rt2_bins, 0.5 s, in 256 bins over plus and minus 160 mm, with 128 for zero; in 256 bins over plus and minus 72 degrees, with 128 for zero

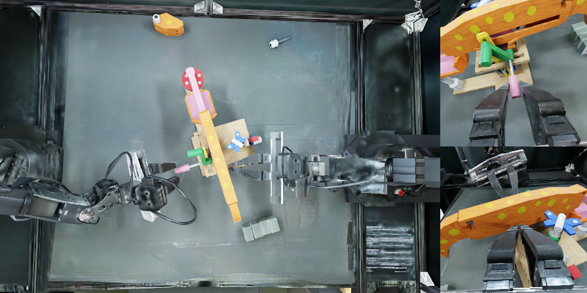R 2 -61 168, 0 97 -25, 100 -1 -3, 0. L -6 58 133, 30 -80 -52, -95 -22 -21, 12. Camera 10 10 846, 5 -6 -100, 1 -100 6

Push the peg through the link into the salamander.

0 128 128 128 128 128 128 255 130 121 128 128 128 128 255
